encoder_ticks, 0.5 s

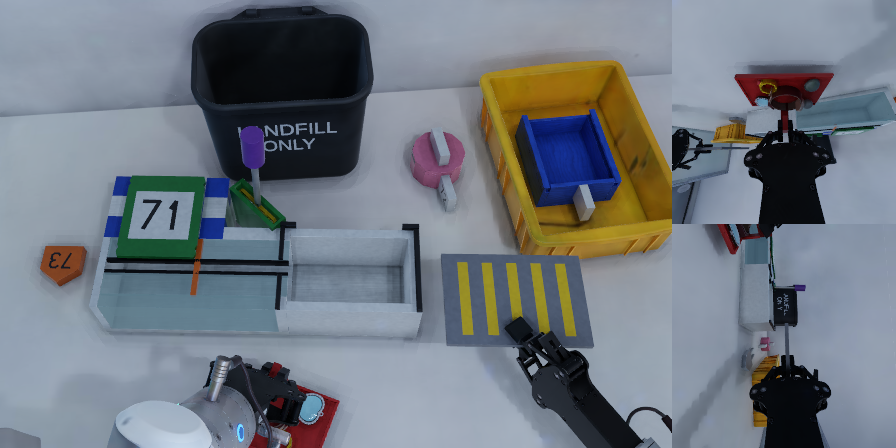R joints 50 71 -103 -103 -21 12 -47, 454 -202 105, 85 53 1, -1 0 100, 6. L joints -101 31 118 -115 50 -11 -51, 431 30 80, 53 -23 -82, 40 92 0, 8. Camera 203 -19 744, 51 -2 -86, -4 -100 0
2620,2854,878,873,1804,2180,1513,6,904,2406,3392,740,2615,1923,1470,8

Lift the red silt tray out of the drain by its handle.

2620,2854,878,873,1804,2180,1513,0,929,2404,3411,748,2645,1942,1482,0
